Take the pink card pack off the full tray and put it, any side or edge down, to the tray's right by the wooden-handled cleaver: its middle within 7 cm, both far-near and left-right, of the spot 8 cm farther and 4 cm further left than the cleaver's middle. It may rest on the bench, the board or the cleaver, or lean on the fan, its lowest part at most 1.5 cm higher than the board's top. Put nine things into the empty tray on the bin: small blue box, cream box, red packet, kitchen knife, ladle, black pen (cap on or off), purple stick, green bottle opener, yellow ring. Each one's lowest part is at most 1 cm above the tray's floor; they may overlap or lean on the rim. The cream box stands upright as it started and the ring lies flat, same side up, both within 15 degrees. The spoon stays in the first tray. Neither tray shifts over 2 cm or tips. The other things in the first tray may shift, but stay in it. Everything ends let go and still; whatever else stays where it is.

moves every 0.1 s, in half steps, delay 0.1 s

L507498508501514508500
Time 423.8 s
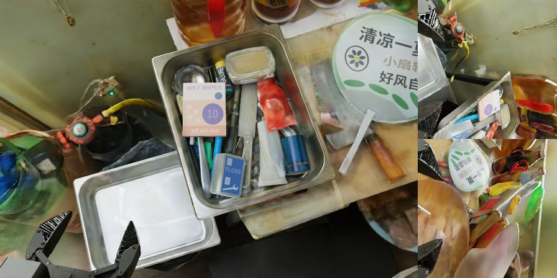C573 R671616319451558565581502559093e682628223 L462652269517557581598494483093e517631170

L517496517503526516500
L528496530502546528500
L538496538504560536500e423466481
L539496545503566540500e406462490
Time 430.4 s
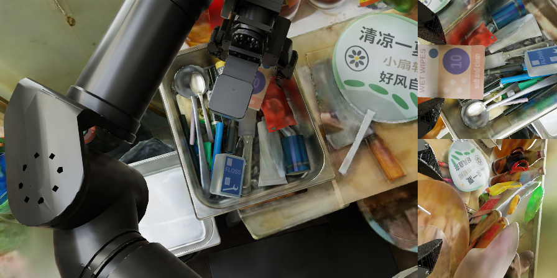C573 R671616319451558565581502559093e682628223 L524651330507598518409498541081e475590266

L636484541521578481490
L633482547517588479490e510428529
L643486547515604477490e506408528
L655486550516622475490e514404531
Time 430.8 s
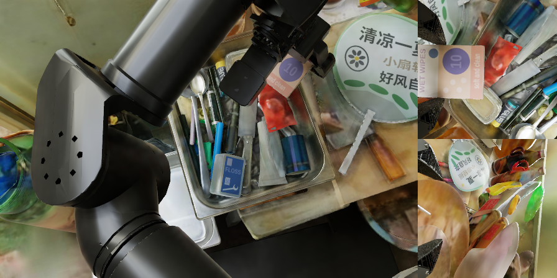C573 R671616319451558565581502559093e682628223 L543651338525594525427501569081e480587271

L642502537515618479490e522428531
L623524518511610487490e530452532
L581564491506592496490e527486522
L540600474502564504490e519516511
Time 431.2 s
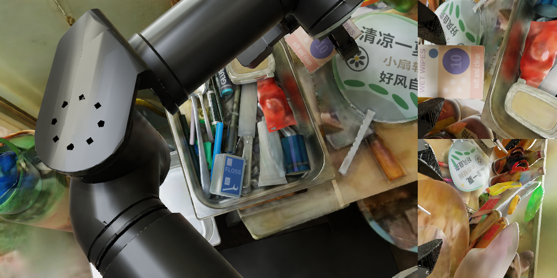C573 R671616319451558565581502559093e682628223 L562653346545587519461500592081e482583274

L492610469495528508490
L473590478496506504490
L473560490
L475550490
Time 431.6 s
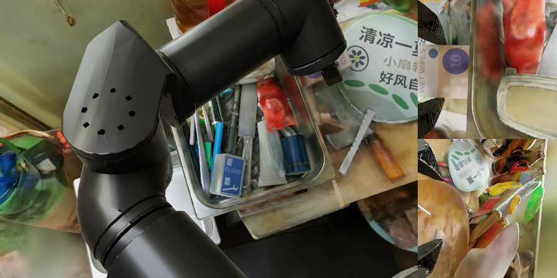C573 R671616319451558565581502559093e682628223 L559671342544589512474500596081e482586273

L480536493
L482528495
L488516497
L496508498
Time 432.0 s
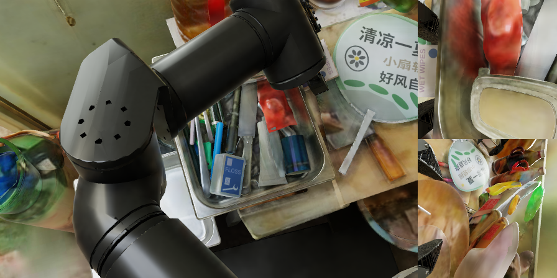C573 R671616319451558565581502559093e682628223 L556676341544589512473500596081e481589272

L500502500
hold
hold
L500500500500500500514
L500500500500500500511
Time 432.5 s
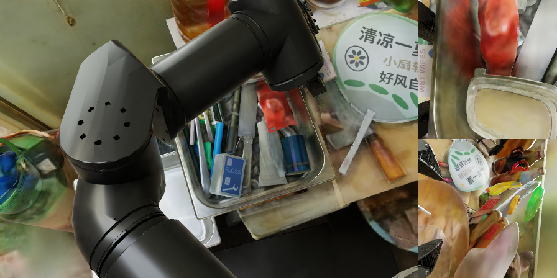C573 R671616319451558565581502559093e682628223 L556676341544589512473500596082e481589272

L500500500500500500510
L500500500500500500505
hold
hold
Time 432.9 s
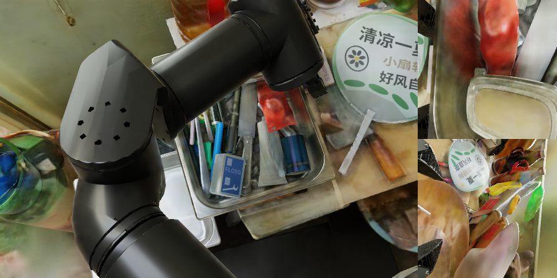C573 R671616319451558565581502559093e682628223 L556676341544589512473500596092e481589272

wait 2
L502470500
L502438500
L494402498502492504500
L485388489499484508500
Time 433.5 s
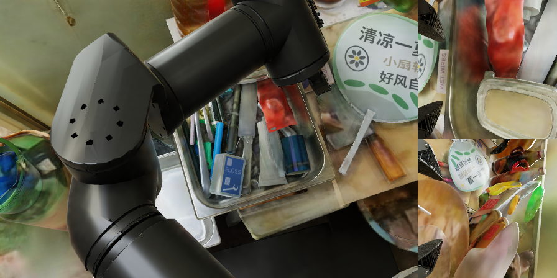C573 R671616319451558565581502559093e682628223 L555667340542590512471501596092e479585271

L474402466499476512472
L463424448501470516472
L453458421496452524476
L450476411494436532489
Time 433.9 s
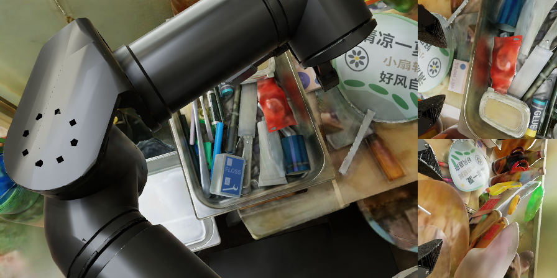C573 R671616319451558565581502559093e682628223 L548653332530594518453498588070e476580270

L436484380489424539500
L404478346487406551500e456410471
L373476328482388563500e450408463
L344478308475370575500e452418461
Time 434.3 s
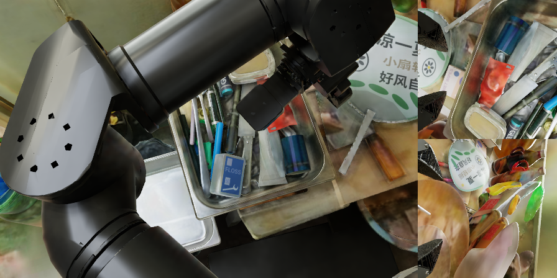C573 R671616319451558565581502559093e682628223 L549651321518595527431493572064e474578268

L324496302469374576500e455436457
L314512300465388574500e457452455
L327538317466418560500e453476449
L375558360478456537500e457500447
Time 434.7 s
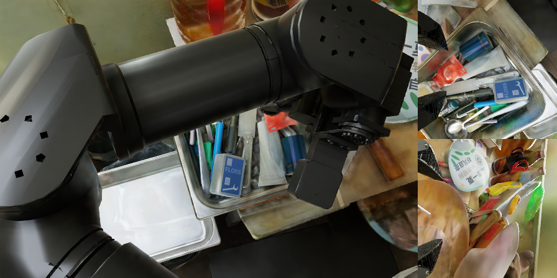C573 R671616319451558565581502559093e682628223 L526653295474596512407472524064e468572263

L433558426491482513500
L461548459498488506500
L481528479498492504500
L495510488e500496500
